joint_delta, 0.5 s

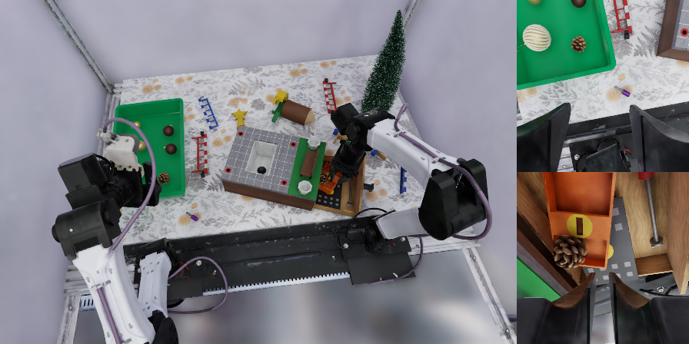R joints 17 78 56 -66 0 54, 186 -216 94, 4 1 -100, -61 -79 -3, 16. L joints 14 37 65 -72 19 17, 153 301 251, 73 -15 -66, -19 -98 1, 63. Camera -167 44 881, 46 -3 -89, -11 -99 -2

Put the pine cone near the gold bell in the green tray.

R499508481501498531501 L500500500500500500501
